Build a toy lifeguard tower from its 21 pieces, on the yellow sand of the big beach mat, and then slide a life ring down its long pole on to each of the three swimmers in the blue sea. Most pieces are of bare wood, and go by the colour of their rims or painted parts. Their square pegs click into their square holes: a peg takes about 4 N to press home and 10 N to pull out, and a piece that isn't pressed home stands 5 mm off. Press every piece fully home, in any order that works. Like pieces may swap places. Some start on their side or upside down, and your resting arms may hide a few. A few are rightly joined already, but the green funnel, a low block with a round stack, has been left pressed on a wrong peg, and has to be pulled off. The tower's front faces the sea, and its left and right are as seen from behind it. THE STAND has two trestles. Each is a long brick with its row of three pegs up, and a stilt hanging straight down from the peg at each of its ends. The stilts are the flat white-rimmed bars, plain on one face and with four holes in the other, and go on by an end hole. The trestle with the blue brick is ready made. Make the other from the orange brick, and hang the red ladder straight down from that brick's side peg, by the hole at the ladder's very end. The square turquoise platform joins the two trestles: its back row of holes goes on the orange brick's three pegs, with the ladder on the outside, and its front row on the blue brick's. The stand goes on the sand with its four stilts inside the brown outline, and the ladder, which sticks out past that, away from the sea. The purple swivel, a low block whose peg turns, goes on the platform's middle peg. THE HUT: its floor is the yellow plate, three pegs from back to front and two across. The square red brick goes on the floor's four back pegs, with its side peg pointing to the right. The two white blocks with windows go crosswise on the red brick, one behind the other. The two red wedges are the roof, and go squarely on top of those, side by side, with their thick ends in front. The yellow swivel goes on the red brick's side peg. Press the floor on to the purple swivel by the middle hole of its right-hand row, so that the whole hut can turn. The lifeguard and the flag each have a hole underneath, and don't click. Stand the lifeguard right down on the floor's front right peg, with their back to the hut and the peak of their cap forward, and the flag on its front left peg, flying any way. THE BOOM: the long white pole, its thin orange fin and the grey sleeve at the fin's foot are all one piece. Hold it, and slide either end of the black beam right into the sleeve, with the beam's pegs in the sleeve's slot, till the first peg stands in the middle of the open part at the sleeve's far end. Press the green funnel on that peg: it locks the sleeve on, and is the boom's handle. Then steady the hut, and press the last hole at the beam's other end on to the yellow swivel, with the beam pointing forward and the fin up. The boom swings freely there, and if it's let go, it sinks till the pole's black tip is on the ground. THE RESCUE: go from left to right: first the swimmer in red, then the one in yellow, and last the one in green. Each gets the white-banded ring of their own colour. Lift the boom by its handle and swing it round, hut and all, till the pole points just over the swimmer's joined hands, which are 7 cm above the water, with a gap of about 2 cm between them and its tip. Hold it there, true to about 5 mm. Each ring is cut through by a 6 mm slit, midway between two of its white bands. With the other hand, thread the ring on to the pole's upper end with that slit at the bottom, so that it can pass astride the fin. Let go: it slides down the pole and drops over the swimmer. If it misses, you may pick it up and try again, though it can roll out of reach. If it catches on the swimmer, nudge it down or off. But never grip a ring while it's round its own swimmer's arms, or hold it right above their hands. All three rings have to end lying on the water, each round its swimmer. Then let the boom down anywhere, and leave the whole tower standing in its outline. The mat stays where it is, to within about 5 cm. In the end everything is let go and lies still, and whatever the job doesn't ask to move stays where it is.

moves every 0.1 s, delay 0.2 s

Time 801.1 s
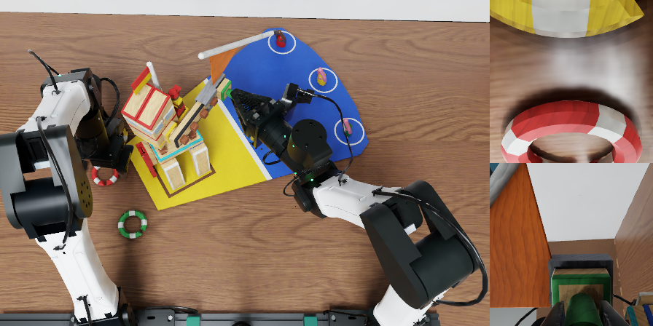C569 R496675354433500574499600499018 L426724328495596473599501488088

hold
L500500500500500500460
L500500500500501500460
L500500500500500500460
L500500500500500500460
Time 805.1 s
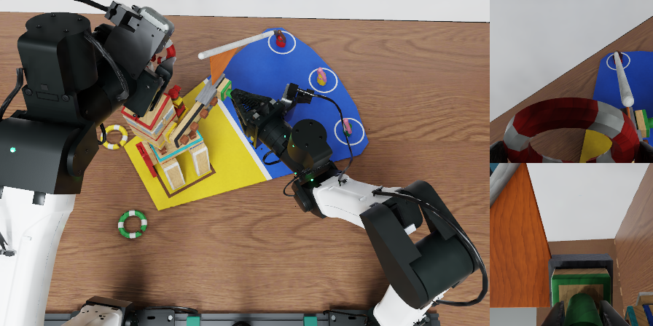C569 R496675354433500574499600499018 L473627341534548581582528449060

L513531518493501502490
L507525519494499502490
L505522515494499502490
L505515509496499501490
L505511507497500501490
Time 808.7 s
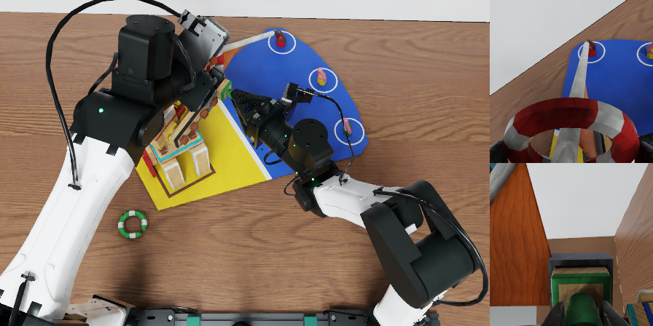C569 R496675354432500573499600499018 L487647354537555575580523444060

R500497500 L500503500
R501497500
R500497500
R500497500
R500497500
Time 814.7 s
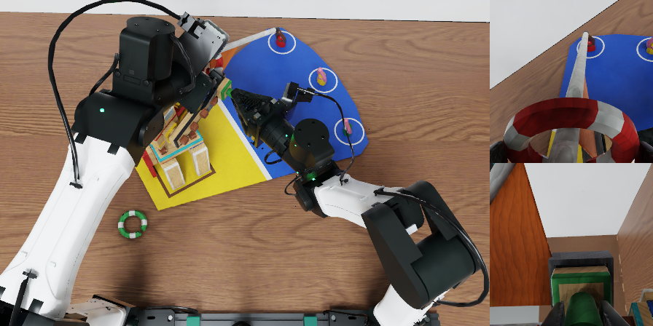C569 R496674353432499573499600500018 L486649354536556575580523444060

hold
L501499500
L502499500500501498490
L502499500
L502499500
L503500499
L503500498
L503500498
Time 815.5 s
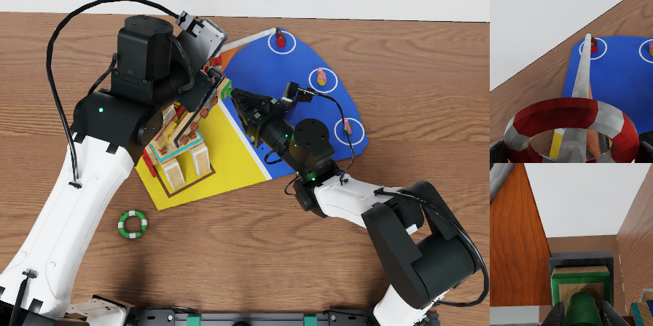C569 R496674353432499573499600500018 L486648354536555575580523445060

L503500499
L503500499
L503500499
L503500499
L503500498
L502500499
L502500499
hold
hold
hold
L502500499
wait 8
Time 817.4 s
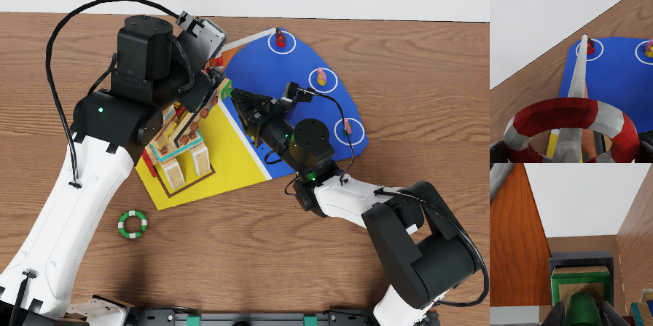C569 R496674353432499573499600500018 L486648354537555574580522444060

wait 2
L503504503499501499490
L505508507498502499490
L507512511498503499490
L508516514497503500490
L506511511
L503504507
L502498504
L502497504
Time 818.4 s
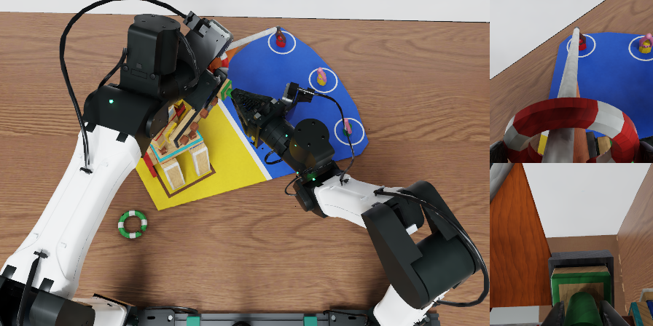C569 R496674353432499573499600500018 L489653357540558571579519441060

L502497504
L502497504
L501497504
L501497504
L501497504
L502497504
L501497504
L501497502
L501497502
L500496502
L500496502
L501496502
L501496502
L500496502
L500497502
L501496502
L500496502
L500496502
L500497502
L500496502
L500497502
L500496502501500500514
L501497502501500500512
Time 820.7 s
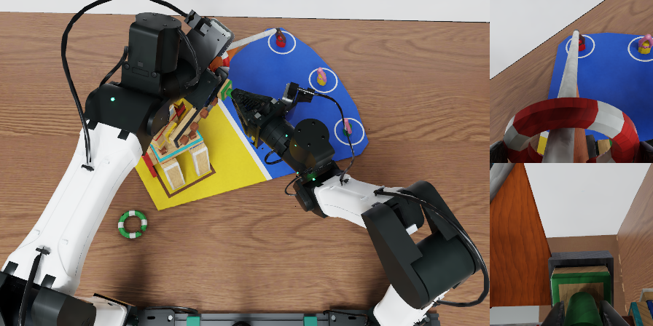C569 R496674353432499573499600500018 L489653357540558571578519441060

L501496502501500500510
L500496502
L500497502
L500496502
L500496502
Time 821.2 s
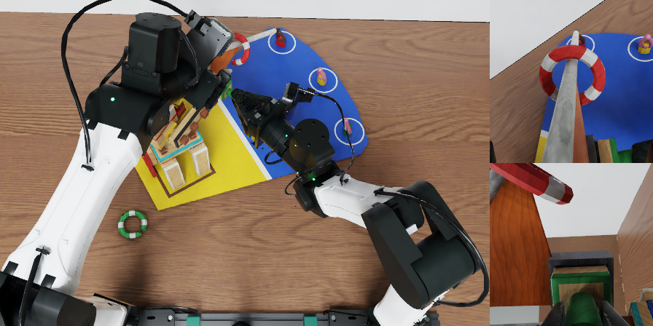C569 R496674353432499573499600500018 L489653357540558571578519441071

L500496502
L500496502
L500497502
L500497501
hold
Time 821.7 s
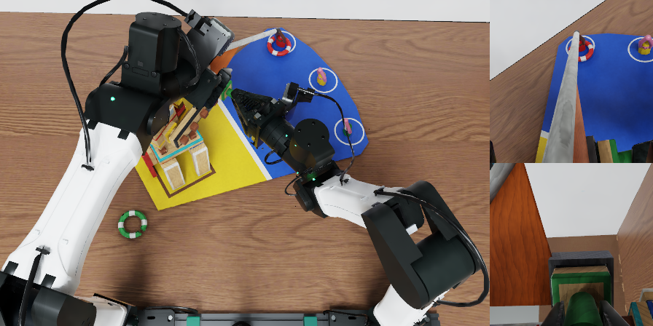C569 R496674353432499573499600500018 L489653357540558571578519441071

hold
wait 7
L497490494502500500500
R499500500 L493481487503500500500
L489473478503500500500
L484465471504500499500
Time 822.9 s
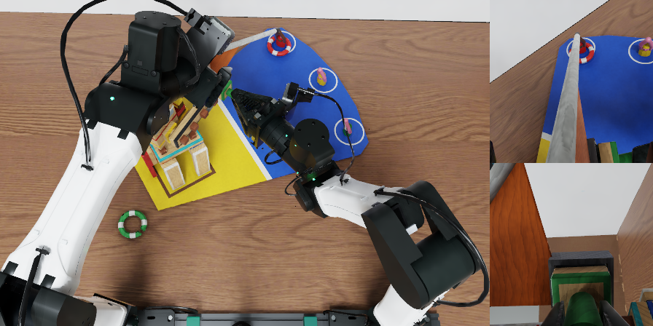C569 R496674353432499573499600500018 L489653357540558571578519441071

L480457467506500499500
L479457466505500499500
R498499494500501500500 L470462465501497499500
R498497488500502499500 L461467465498494499500
R501497485500506499500 L446473462494488498500
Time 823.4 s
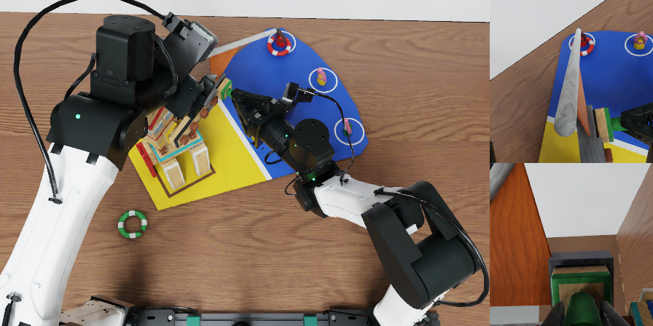C569 R496674353432499573499600500018 L482643347539558571579519441071

R503498483500510499500 L437476460491485497500
R503500482499513500500 L430494467485478495500
R504499481499514501500 L429510475480474494500
R505506481498515500500 L433531484475470493518
R505512482497515499500 L436545492472466492518
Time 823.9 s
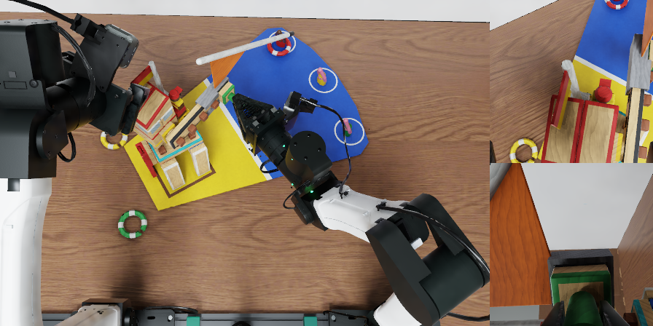C569 R497673349440499580500600501018 L455637333523571567591508459071

R504513483498515499500 L444563499469463492509
R503513484498515499500 L450573502468461493500
R504511487498514499500 L464580510470463495500
R506509490498512499500 L474586514470464496500
R506509493498508499500 L484584522474466497500
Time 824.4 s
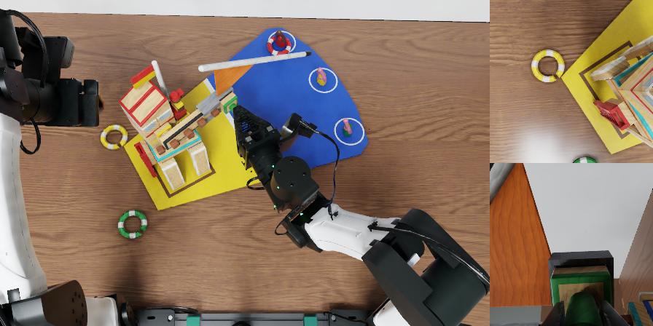C569 R497673344456498590499600501018 L433657335507591541600492501088

R505508494498505499500 L490580527477467498500
R501507494 L500577527480471499500
R500507493 L504573528483473500500
R499507494 L504564518487478501500
R499507494 L502557507489482501500
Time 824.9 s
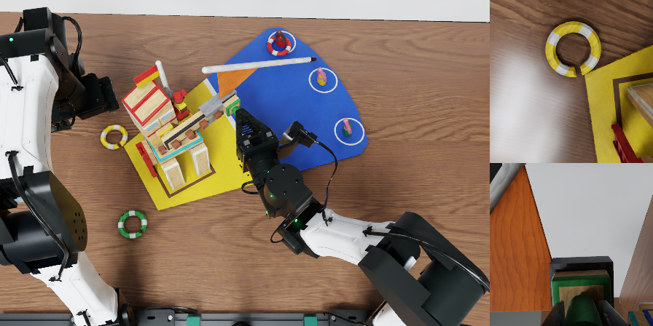C569 R499674344464499593500600501018 L429692347502600508592495539088

R499507494 L498536502494488502500
R499507494 L498522499497492502500
R499507494 L499512496498496502500
R499507494 L500511491496497502500
R499505495 L500511489495498502500
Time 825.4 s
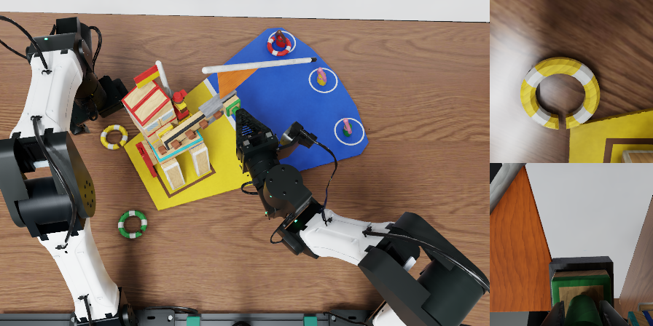C569 R499674343464499593500600501018 L430707354501600503584497554088

R499504497 L500510489495498502500
R499503498 L501510489495499501500
R499503498 L501510489495499501500
R499503498 L501510489495499501500
R499503498 L501510489495499501500
R499503498 L501510489495499501500
R499502498 L501510489495499501500
R499502499 L501508491496499501500
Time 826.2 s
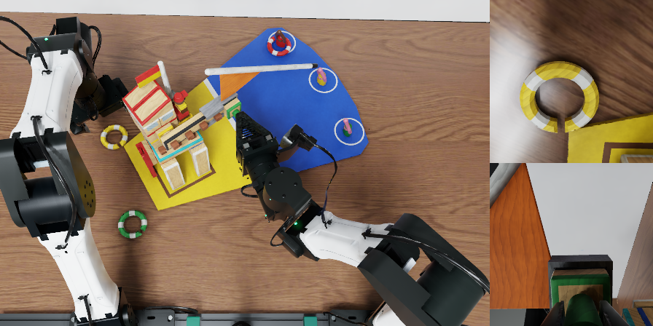C569 R499675342465500594500600500018 L429708354501600503583498555088

L500505495
L500503497
L500502498
L501502498
L501503498
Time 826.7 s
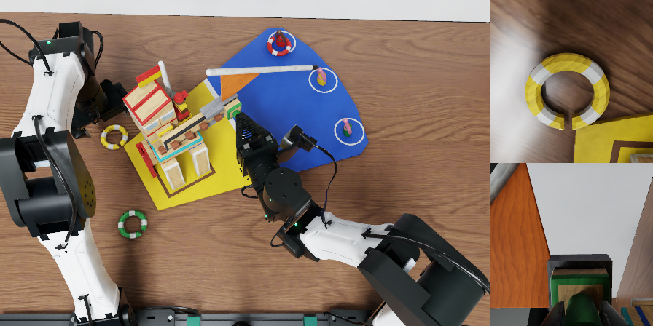C569 R499675342464500593500600500018 L429709352500600500583500556088

L501502498
L500502498
L500502498
L501502498
L500502498
L500502498
L501502498
L500502498
L500502498
L500506498
L500510498
L499519499499499500500
L497526499
L498530497498498500500
L498530496498498500500
L498525496
L498520496
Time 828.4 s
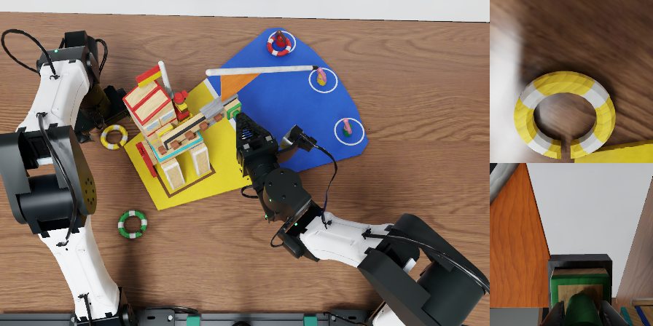C569 R499675342464500593500600500018 L429717353500600501583500556088

L498514497
L498509497
L498506498
L498504498
L498504498
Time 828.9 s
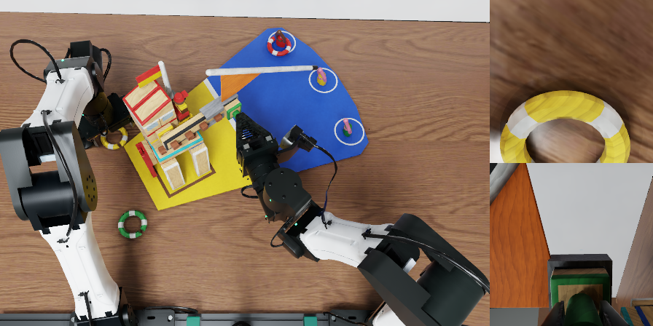C569 R499675342464500593500600500018 L429723352500600500582500557088

L498504498
L498504498
L498504498
L498504498
L498503498
L499502498
hold
L499500500500500500460
L499499500500500500460
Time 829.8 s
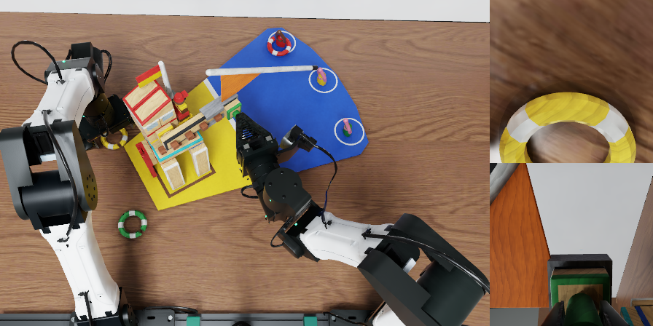C569 R499675342464500593500600500018 L429724352500600499582501557088

L499499501500500500460
L500499501500500500460
L500499501500500500460
L499499501500500500460
hold
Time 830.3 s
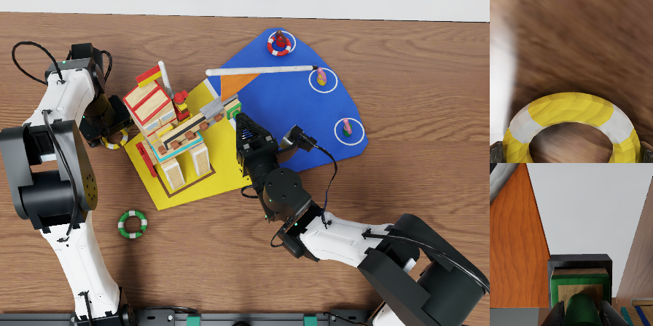C569 R499675342464500593500600500018 L429724352500600499582501557060

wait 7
L500499502
L500499502
hold
L499484505503500501490
L498469509506500501490
L498456512508501501490
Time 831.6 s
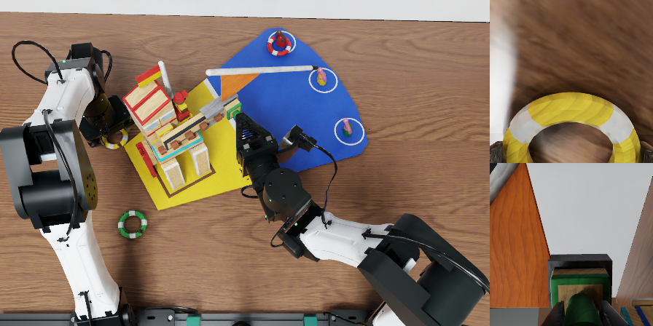C569 R499675342464500593500600500018 L429724352500600499582501557060

L498446513510501501490
L496432525520504500490
L495419537529507500490
L493403545539511500490
L492395549545515501490
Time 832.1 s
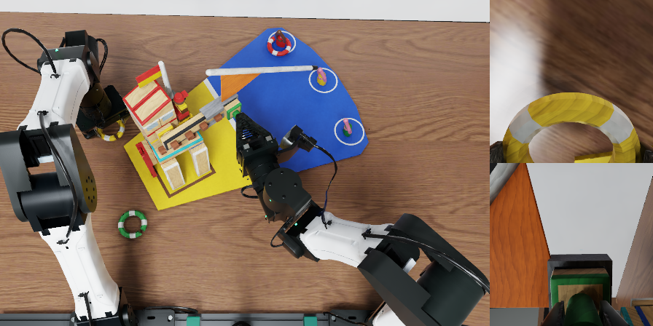C569 R499675342464500593500600500018 L429714355500600503583498556060

L493390541545517502490
L496388532543519504490
L500386522542520507490
L502383516541520510490
L505381505540520512490
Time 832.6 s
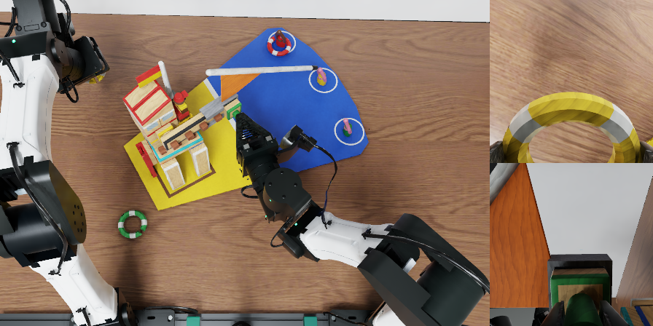C569 R499675342464500593500600500018 L425682374503584553590475535060

L507381497539520514490
L514391487535520516490
L522401480532521516490
L546425470523526515490
L565448463515530513490
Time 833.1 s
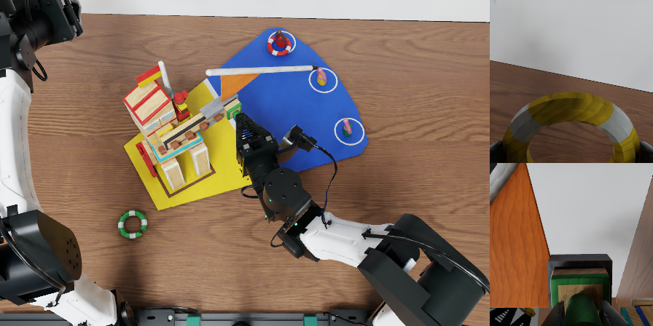C569 R499675342464500593500600500018 L424644379508551585597477504060

L579472454509535512490
L590486450505538511490
L589492442505539510490
L585491437507539509490
L579491432508539508490
